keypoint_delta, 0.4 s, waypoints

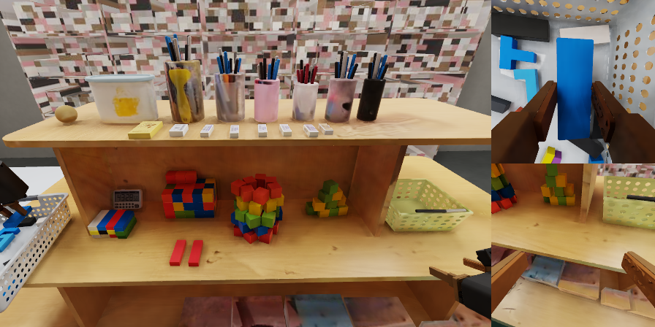R 381 371 295, -21 47 86, 97 0 24, 72. L -605 385 484, 7 95 30, 97 -14 20, 24. Base. Camera 482, 0 46 89, 100 1 0

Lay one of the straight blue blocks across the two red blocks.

R500500500500500500500500500 L610476434469501509488500489 B500500500
